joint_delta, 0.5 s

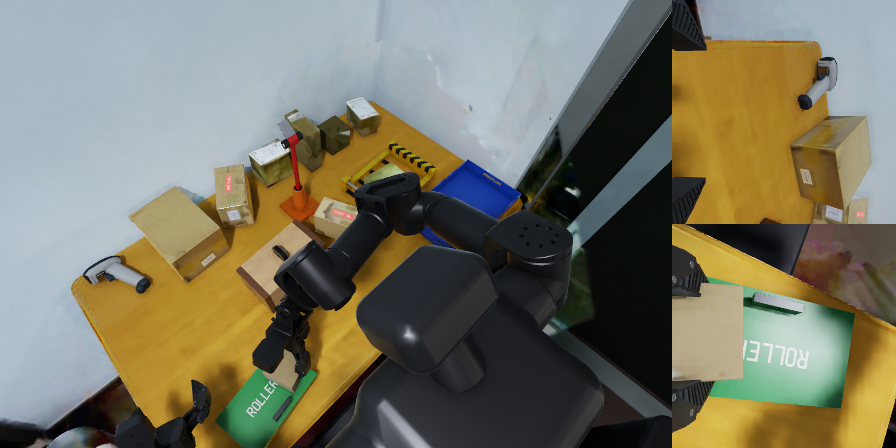R joints -68 -14 86 -117 -37 74 36, 266 130 66, -13 31 -94, 93 36 -1, 65. L joints 29 17 38 -149 14 63 -37, 376 348 142, 79 -21 -58, -26 -97 -1, 108. Camera 21 188 1002, 41 -38 -83, -68 -73 0

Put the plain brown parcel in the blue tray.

R478447439418455562509460
